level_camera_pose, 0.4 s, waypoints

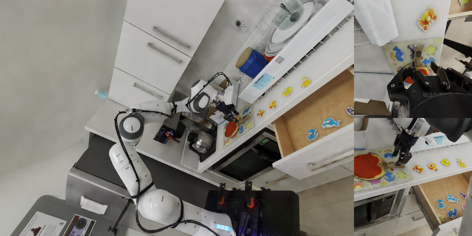R -161 498 986, -19 98 11, -57 -2 -82, 57. Camera 567, -32 16 93, 46 89 0
R460625497481598511443498418057

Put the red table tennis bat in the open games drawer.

R462636498481597513444500417058
